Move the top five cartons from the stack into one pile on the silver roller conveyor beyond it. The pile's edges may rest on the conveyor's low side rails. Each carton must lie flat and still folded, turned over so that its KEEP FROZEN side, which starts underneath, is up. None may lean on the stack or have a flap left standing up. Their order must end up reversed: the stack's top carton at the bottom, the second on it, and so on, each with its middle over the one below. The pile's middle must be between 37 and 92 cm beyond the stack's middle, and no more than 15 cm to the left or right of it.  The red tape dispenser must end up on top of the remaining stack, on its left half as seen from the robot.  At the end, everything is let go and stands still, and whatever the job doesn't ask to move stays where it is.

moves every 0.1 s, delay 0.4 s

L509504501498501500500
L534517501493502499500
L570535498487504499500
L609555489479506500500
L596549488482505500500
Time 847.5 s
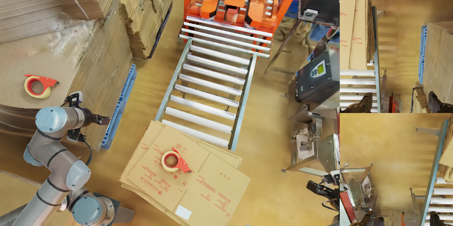C564 R645718278516588545406500533087 L424715352515588546405500530088

L617562472478506503500
L588547475483504503500
L605560457480504506500
L613570439478504510500
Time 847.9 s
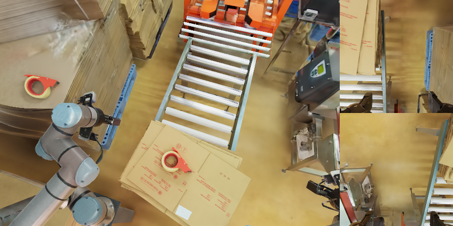C564 R645718278516588545406500533087 L441724351516592534406504534088

L592557447482503509500
L591561434483503511500
L579557432485502512500
L564548439488502511500
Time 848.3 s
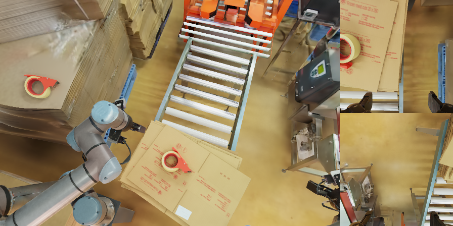C564 R645718278516588545406500533087 L466738343514597518407506536088

L544535455492501508500
L526521471495501505500
L514511485498500503500
L507505492
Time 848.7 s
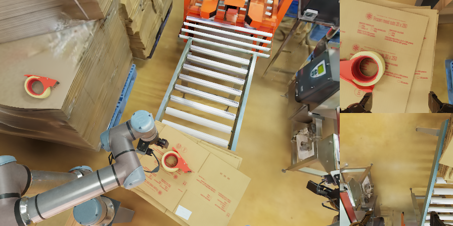C564 R645718278516588545406500533087 L487753327505600504407503538088

L503502496
L502501498
hold
hold
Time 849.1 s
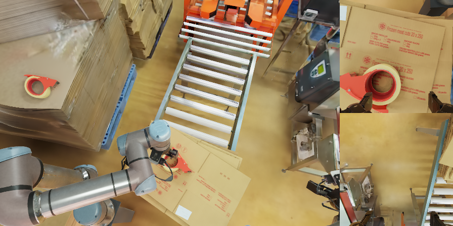C564 R645718278516588545406500533087 L493758320500600500408500538088

hold
hold
hold
L501515502
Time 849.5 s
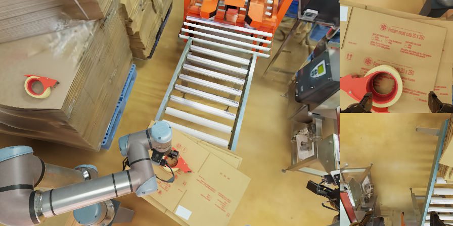C564 R645718278516588545406500533087 L493758319500600500407499538088

L503550505
L502584506
L499592506
L497574504
L496549502
L497527501
L498514501
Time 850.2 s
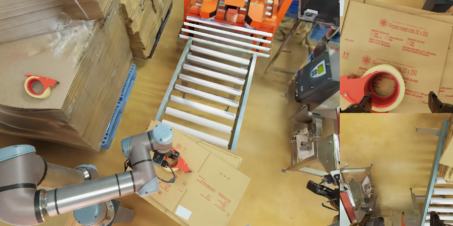C564 R645718278516588545406500533087 L495770320500600500408500538088

L498506501
hold
L500497500
L500495500
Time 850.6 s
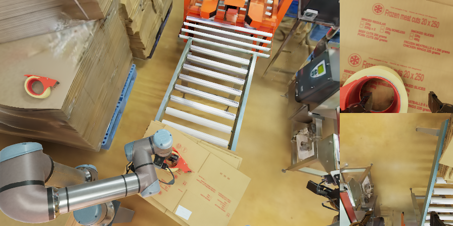C564 R645718278516588545406500533087 L494782321500600500408500538088

L501495499
L501495500
L502495500
L501497500
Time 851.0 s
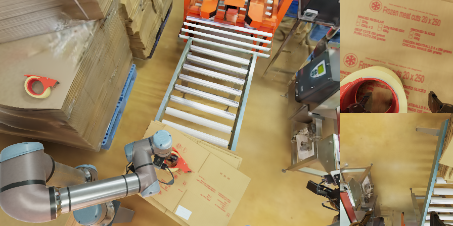C564 R645718278516588545406500533087 L493784321499600500407499538088

hold
hold
hold
hold
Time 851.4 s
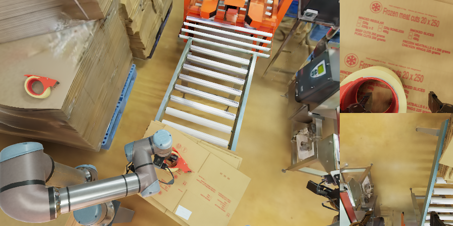C564 R645718278516588545406500533087 L493783321499600500407499538088

hold
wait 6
L500500500500500500460
L500499500500500500460
L500499500500500500460
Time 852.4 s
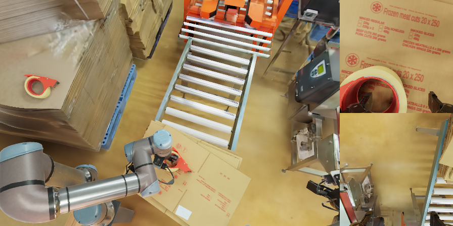C564 R645718278516588545406500533087 L493782321500600500407500538088

hold
L500498500500500500460
L501498500500500500460
L501498500500500500460
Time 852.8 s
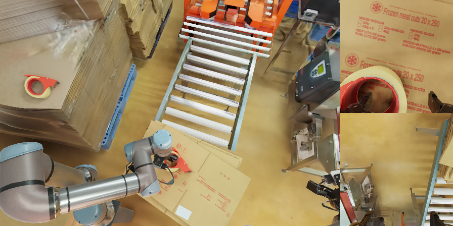C564 R645718278516588545406500533087 L493783321500600500407500538080

L501497500500500499460
L501498500500500499460
L500498500500500499468
L500498500500500500481
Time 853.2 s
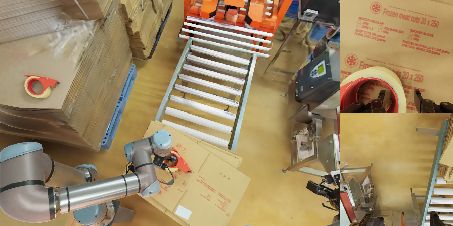C564 R645718278516588545406500533087 L493782321499600500407499538045

L500499500500500500481
L500489500500500500481
L500478500
L500456500
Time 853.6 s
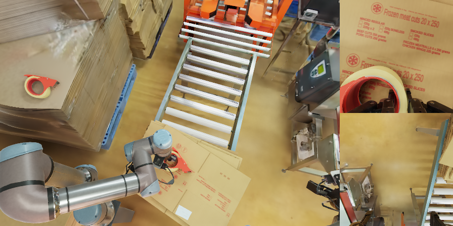C564 R645718278516588545406500533087 L494782321500600500407500538020

L500436500
L500420500
L500411500
L499429500
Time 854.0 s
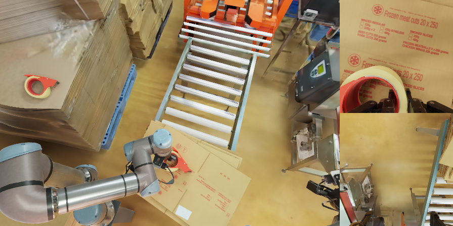C564 R645718278516588545406500533087 L494778321500600500407500538020

L499451500
L499472500
L499486500
L499494500
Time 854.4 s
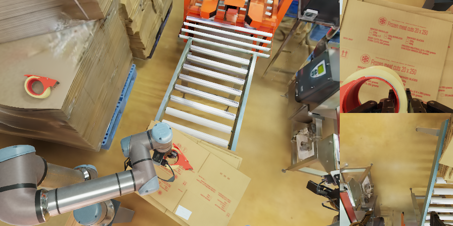C564 R645718278516588545406500533087 L494760321500600500407500538020

L499497500
L500499500
hold
hold
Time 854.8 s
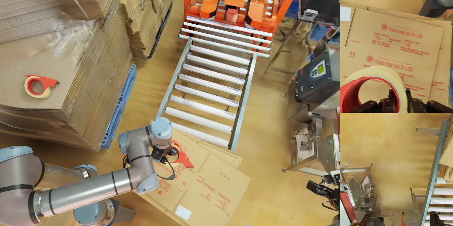C564 R645718278516588545406500533087 L494753321500600500407500538020

hold
hold
hold
hold
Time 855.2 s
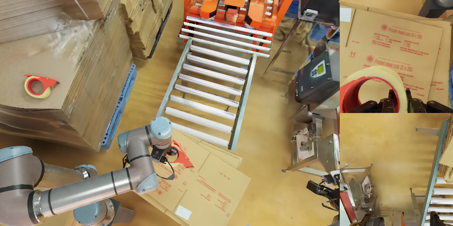C564 R645718278516588545406500533087 L494753321500600500407500538020

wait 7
L500499504500499500490
L500496516500494500490
L499492534500485500490
L497487557500475500490
L491483582500465500490
L482481607500455500490
L468481631500447500490
L470485607500457500490
L454488622500451500490
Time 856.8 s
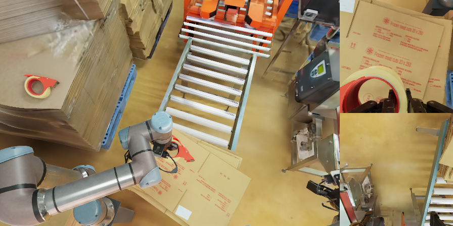C564 R645718278516588545406500533087 L494751330500600500403500525020

L433491635500446500490
L442493610500456500490
L417496625500449499490
L434498592500462499490
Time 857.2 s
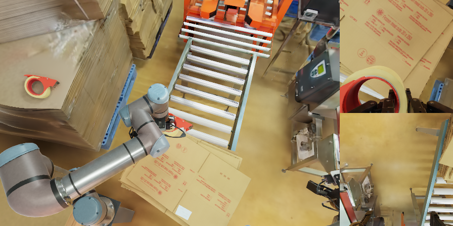C564 R645718278516588545406500533087 L488747358500600500401500485020

L406502608500453500490
L425502580500464500490
L393506597500455500490
L414506573500465500490
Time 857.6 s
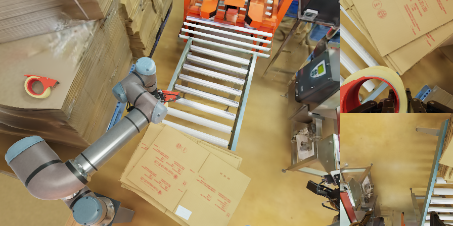C564 R645718278516588545406500533087 L473745388500600500415500447020

L379510585500456500490
L404509563500466500490
L370514571500457500490
L398511552500467500490
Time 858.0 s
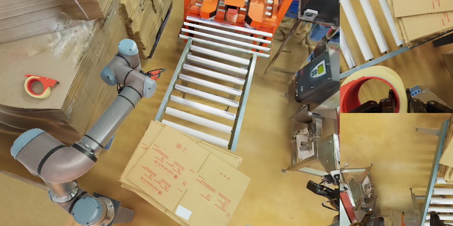C564 R645718278516588545406500533087 L453746410500600500438500422020

L366516556501459500490
L396513540501469500490
L368518540501463500490
L399514528500472500490
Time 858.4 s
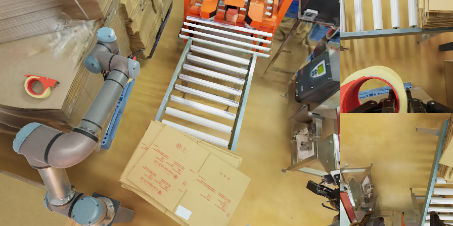C564 R645718278516588545406500533087 L427749428500600499466499406020

L376518526500466500490
L364521520500464500490
L389517514500471500490
L388518508500471500490
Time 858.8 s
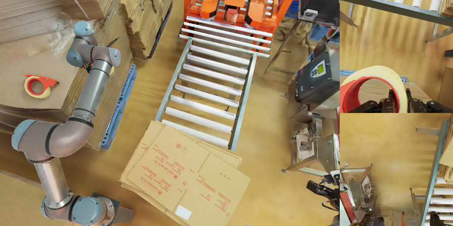C564 R645718278516588545406500533087 L399753439500600500495500400020

L401516503500475500490
L419513500500480500490
L443509499500486500490
L465505499500491500490
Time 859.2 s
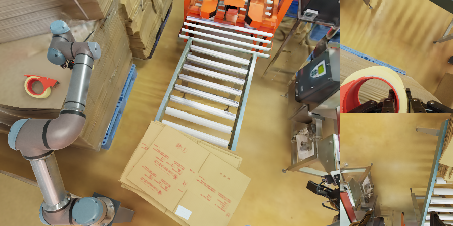C564 R645718278516588545406500533087 L370758445500600500521500402020

L482503500500495500490
L491501500
L496500500
L498500500
